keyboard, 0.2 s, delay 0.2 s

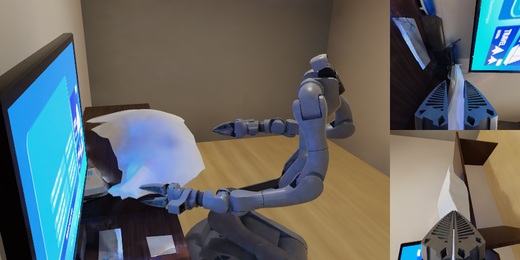R 107 640 1754, -97 15 21, 14 99 -5, 0. L -212 739 1249, -94 10 32, -9 -100 3, 51. Base. Camera 792, 0 34 94, 100 0 0

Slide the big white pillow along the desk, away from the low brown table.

L> a1 w12 x1
